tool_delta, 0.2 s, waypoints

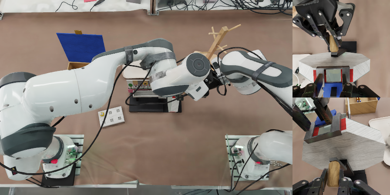R 209 841 323, -67 73 -12, 1 18 98, 23. L 133 765 307, 0 98 20, -2 20 -98, 37. Camera 1046, -1 95 32, 100 1 0

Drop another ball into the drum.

R501498497500500500477 L495501467501499500501
